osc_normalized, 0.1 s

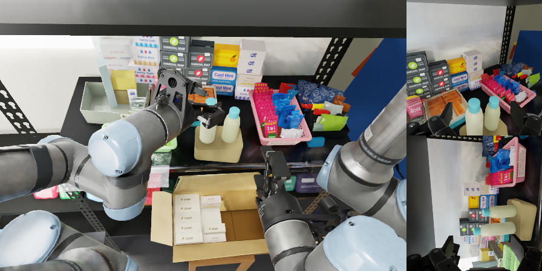R 119 -65 249, 98 -3 -20, -20 1 -98, 87. L 288 47 287, 74 -56 -37, -60 -80 0, 88. Camera -175 125 725, 62 -11 -78, -11 -99 6

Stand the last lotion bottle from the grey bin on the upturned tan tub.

done
